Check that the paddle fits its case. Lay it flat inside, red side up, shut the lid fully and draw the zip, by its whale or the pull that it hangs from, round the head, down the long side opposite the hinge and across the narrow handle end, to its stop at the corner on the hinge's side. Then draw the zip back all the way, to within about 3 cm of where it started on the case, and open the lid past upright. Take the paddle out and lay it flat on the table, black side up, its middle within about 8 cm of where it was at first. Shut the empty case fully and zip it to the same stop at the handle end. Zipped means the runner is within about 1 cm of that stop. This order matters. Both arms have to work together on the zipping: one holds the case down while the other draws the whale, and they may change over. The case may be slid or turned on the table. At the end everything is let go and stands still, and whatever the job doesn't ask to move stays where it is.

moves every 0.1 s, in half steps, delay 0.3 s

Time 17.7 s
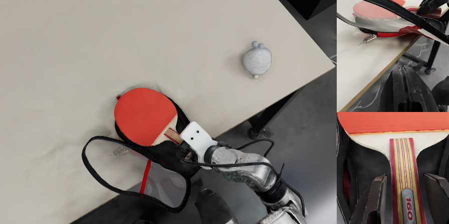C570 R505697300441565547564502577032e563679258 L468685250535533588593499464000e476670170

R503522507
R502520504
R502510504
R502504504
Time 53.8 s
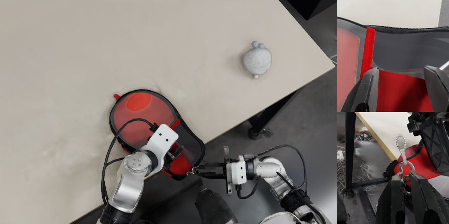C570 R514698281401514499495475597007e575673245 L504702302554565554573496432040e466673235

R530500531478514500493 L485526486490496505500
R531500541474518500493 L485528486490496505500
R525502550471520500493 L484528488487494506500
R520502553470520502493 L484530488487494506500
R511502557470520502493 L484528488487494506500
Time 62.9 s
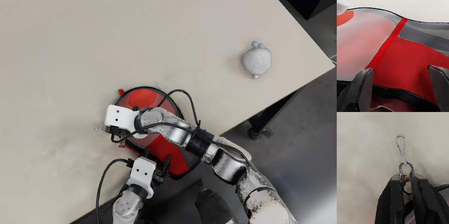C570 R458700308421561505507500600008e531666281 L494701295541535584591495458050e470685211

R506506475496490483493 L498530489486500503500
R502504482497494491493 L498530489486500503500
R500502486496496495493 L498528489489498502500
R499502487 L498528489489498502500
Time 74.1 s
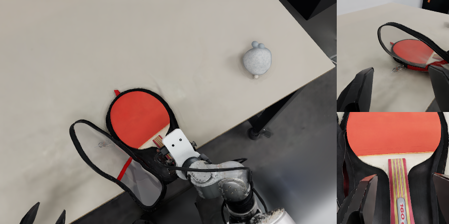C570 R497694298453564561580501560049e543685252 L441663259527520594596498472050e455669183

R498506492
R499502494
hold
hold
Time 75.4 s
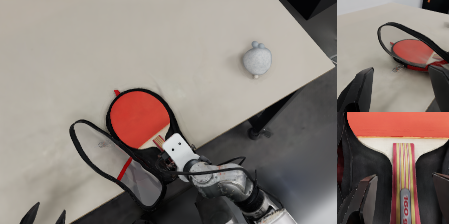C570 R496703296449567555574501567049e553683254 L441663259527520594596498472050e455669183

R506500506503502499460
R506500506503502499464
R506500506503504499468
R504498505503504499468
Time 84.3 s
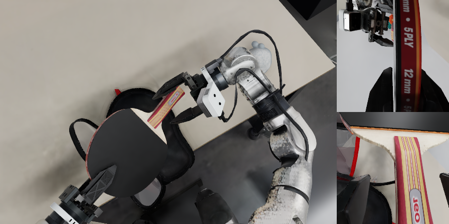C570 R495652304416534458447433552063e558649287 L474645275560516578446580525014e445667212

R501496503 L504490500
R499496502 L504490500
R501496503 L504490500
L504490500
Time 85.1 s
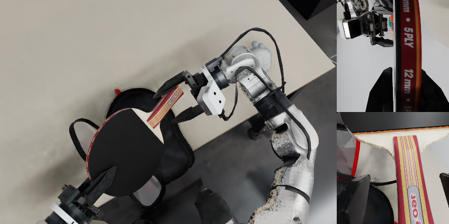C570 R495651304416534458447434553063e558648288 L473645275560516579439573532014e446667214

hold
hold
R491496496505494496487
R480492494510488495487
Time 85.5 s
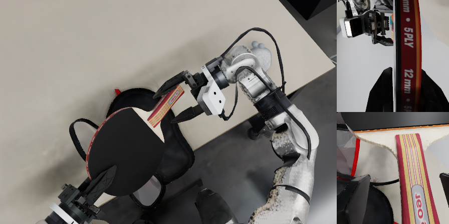C570 R495651304416534458447434553063e558647288 L473645275560515579440573532014e446667214

R483498494509490494460
R492508497503496492460
R500510500500498496462
R500508500500500496467
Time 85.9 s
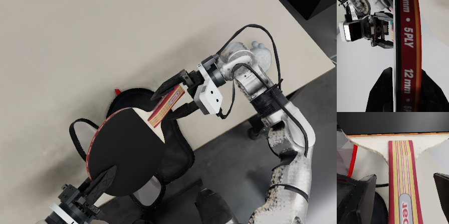C570 R493649304418536456445432548045e556646289 L474644275560515579440573533014e446667214

R500508500499500497467
R501506498499500497467
R501506498
R500506500
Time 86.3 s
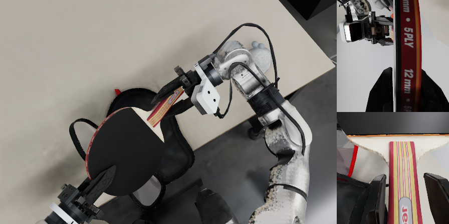C570 R492649304419537455443432547033e555646289 L473644275560515579440573532014e446667214

R500504500
hold
L502500501500500500537
L502500501500500500537
L498500503500498500529
R497490501 L495504504497496501509
R497490501 L495504504
R498492499 L496502502
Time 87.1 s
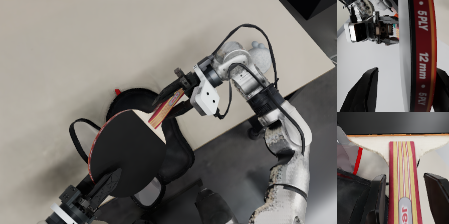C570 R493651304420540455441434547033e555646289 L474644275561514578441573534045e446667214

R498494499
R498496499 L472496466
L446488432
L430490417493496486500
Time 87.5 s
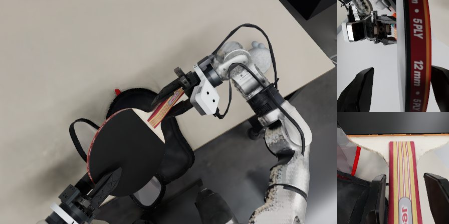C570 R493651304419539455442434547033e555646289 L474644275560514579440573532050e446667214

L435494423487494468500
R516508508491520496490 L448508448478486453491
R532516516478542493490e573476471 L457514470474482445491
R544524521470556491490e591466459 L463518483470478440489
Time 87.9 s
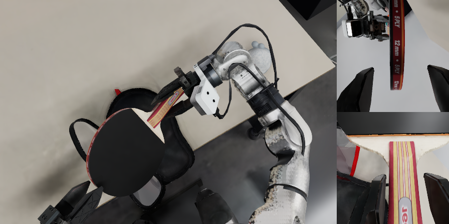C570 R492650304419538455442433547033e556646289 L465645265558517579441576527050e443664203

R539522518469556492490 L463520488468478439494
R535526515467556493490 L463522488466478438491
R537520519468558494490 L462522490466478438493
R540520523470558495490 L464526489463476438491
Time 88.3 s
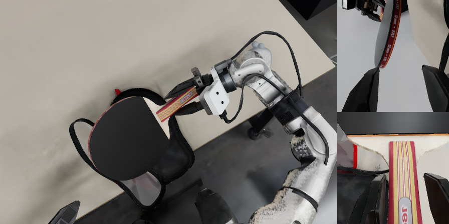C570 R499654307412538473454442568033e567642284 L457649259554514583467594505038e445662191

R542518527470558495490 L464528489463476438494
R546526536470558495490 L470530491465476440492
R550534544470558495490 L474532493467476441494
R559550557471560493490 L484538495465476440493
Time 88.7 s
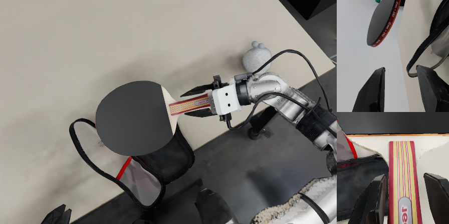C570 R506659310409540495477458588033e576635276 L452654257549514586499599484028e447660184

R568562568470560491490 L489542498465478440495
R578572579469560489490 L496546500465478440493
R586578588470562488490 L497550501465478440495
R588584589468562487490 L499552497462476440495
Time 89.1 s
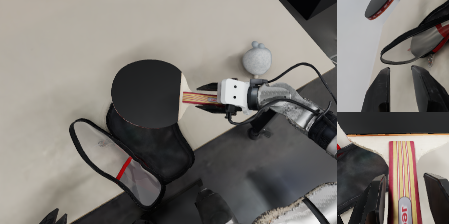C570 R515666318413545521512478597033e578628272 L447663256541519589542583464018e450656178

R589582591468562487490 L501552498462476440500
R585588578473556487490 L501554498462478440500
R581594566475548487490 L500554500462478440500
R558582540487528487490 L499552497465480444492
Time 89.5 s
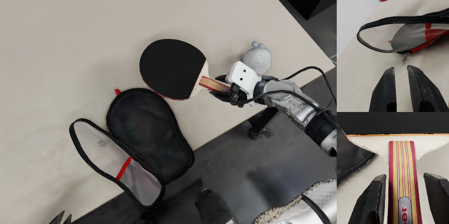C570 R527679331426555539545495589033e577635275 L447672256537524590572553456010e451654176

R536566521495514490490 L502544497469482452492
R526544507501504491490 L501532498478486464500
R517530506503500495490 L501524498483490475500
R516518505503500495490 L498512499491494487500
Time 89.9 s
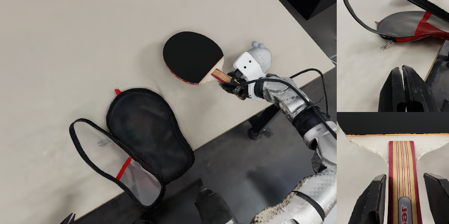C570 R535694341440564548565505576033e573645279 L447681256535531588590516459001e451653176

R513510501 L498506496496496495500
R511502502
R509502501 L497498498
R511500502 L498496499
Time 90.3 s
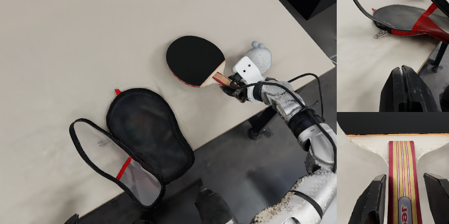C570 R536699342441565549566504575033e572648279 L448685256535534587593499463000e450654176

R509500501 L498496499
R509500501 L497496501
R509500501
R506500502
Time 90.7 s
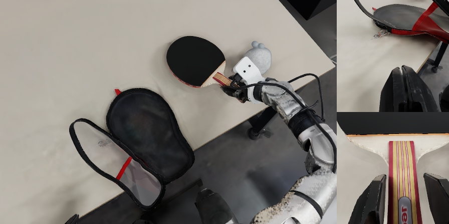C570 R537699342442565549566503575033e572648279 L448685255535534587593498464000e451654176

hold
hold
hold
hold
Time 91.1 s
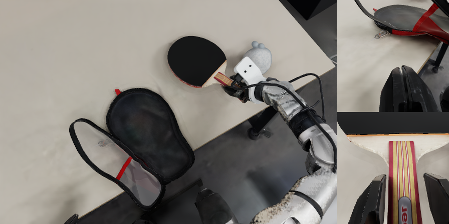C570 R538699342442565549566502575033e572648279 L448685256535534588593499464000e451653176

R500518500
R500538500
R502542501
R501540498
R500522500
R497510501
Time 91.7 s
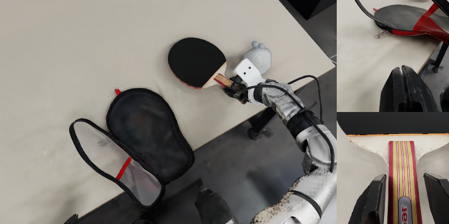C570 R538702342442565549566502575033e571650279 L448685256534534588593499464000e451653176

R496502500500498500522
R494502498500498500522
R492504497499498502519
R496508495
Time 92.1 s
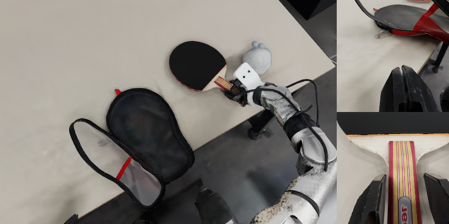C570 R539706342443565550566501575034e570653279 L448685256534534588593499464000e451653176

R498506496
R499506497
R499504497
R503474495
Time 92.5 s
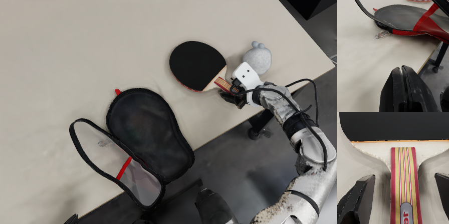C570 R538706342442564550566501575054e569653280 L448685256534534588593499464000e451653176

R507440493
R495418478500504500500
R476416463500506504500
R440452431498510506496
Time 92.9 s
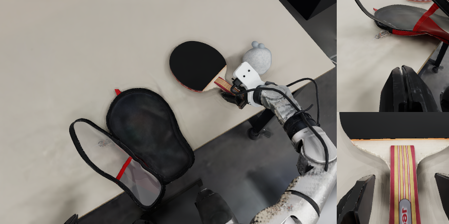C570 R539703342443565549566501575054e571651279 L448685256534534588593499464000e451653176

R418474414502516508500
R400494400502518511494
R399492402507518512500
R406494402506520509494
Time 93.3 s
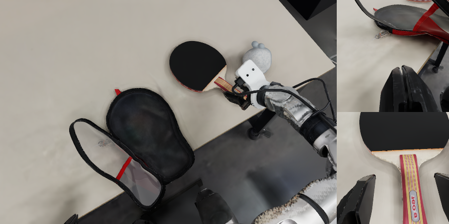C570 R537693334447566553570499571052e577640275 L448685256534534588593499464000e451653176

R410498399505520508495
R423504405501518506494e486586500
R434504415502514504500e474592500
R455498440506510499500
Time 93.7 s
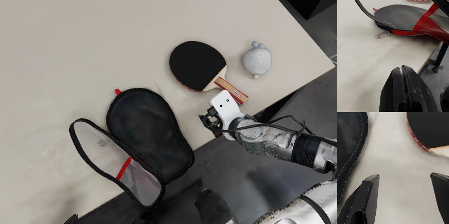C570 R522693320451563560577500564046e579640273 L448685256534534588593499464000e451653176

R469496456506506499500
R487500475
R494500484
R497498493
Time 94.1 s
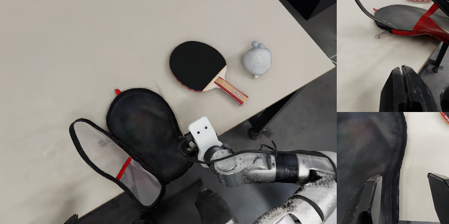C570 R509694305456561565584503554041e575655274 L448685256534534588593499464000e451653176

R495498492
R495498492
R495498492
R497498493
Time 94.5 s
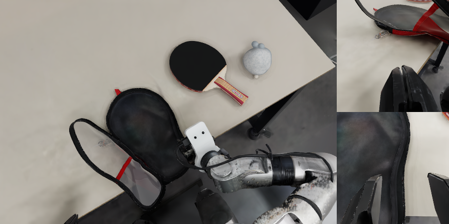C570 R509694303457561567585501553041e573657274 L448685256534534588593499464000e451653176

R498500496
hold
hold
hold
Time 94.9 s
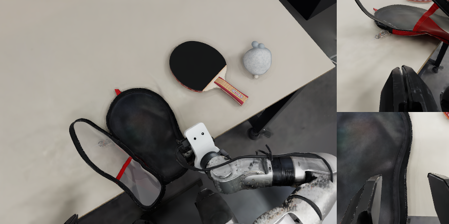C570 R508694302456561566584502554041e573658273 L448685256534534588593499464000e451653176

hold
R498526499495500497500 L517500499
R496554495492500495500 L534500498
R498566499491500492500 L549500498
R502562501491500492500 L553498499
R505540503494500494460 L553498499
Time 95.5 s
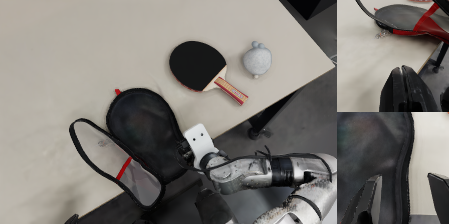C570 R508696302457562565584502554041e573659273 L449685255534534588594498465000e451653176

R503520502498500496460 L553498499
R523504512501494498474 L536500499
R544502521500488500494 L522500500
R556500527500486500500 L511504498
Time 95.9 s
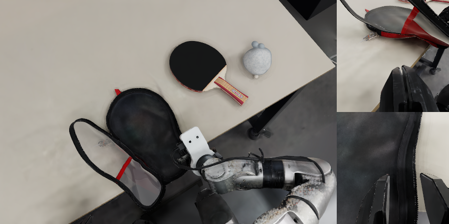C570 R507705302459567562584502554016e571662272 L457685255534534588594498465000e453652173

R552500526500488500500 L509504497
R532500521500494500529 L507506497
R516500512500498500530 L507504497
R504500505500500500520 L507504497
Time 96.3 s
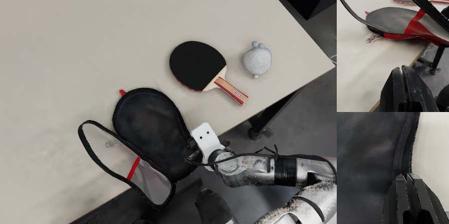C570 R514705304454567559580502560001e576656271 L459684255534533588593499464000e453652173

R504498505 L504502498
R505498508
R503498507
R504500505
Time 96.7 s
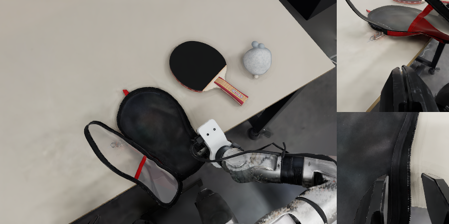C570 R517705305453567558579502562029e578653271 L460685255534534588593499464000e453652173

R502468504
R502434504
R503424528501488503505
R501434553500476507505
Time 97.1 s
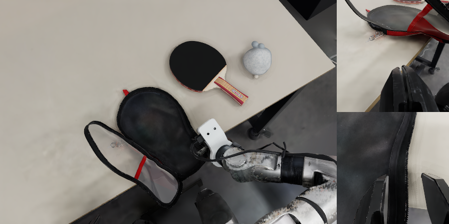C570 R517705306453567558579501562029e578653271 L460685255534534588593499464000e453652173

R508460588503466509500
R514478611505462510500
R520490610506464506500
R527498598505468503500
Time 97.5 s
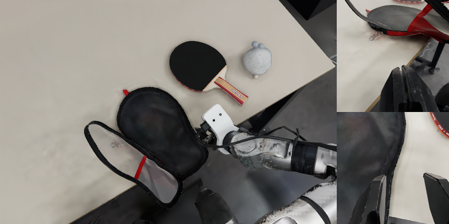C570 R519694311450566556575500567033e579642272 L460685255534534588593499464000e453652173

R526502571503476499500
R525504554503484499500
R517502532502492497500
R508498517
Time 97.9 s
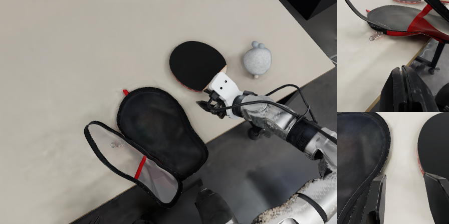C570 R519691329432560543555504583033e576644277 L460685255534534588593499464000e453652173

R505494508
R501494506
R500494507
R500494507
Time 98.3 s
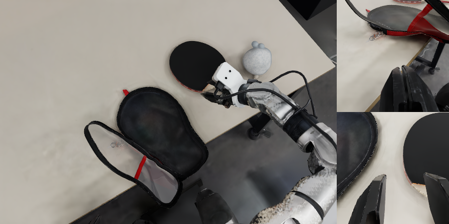C570 R522692334430560539550502586033e573646279 L460685255534534588593499464000e453652173

R498494506
R498496503
hold
hold
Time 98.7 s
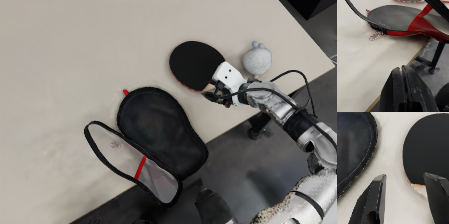C570 R522692335430560539550502587033e573646279 L460685255534534588593499464000e453652173

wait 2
L514504537
L528508575
L543514596
L548526592489502498500
